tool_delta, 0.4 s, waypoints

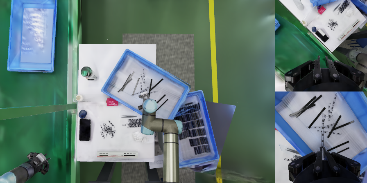R 66 1219 -46, 0 100 -1, 94 1 33, 7. L -514 974 -336, -1 100 0, 69 0 -72, 23. Camera 1323, 0 100 4, 100 0 0

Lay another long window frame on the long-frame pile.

R484477461500500534501 L500500500500500500499
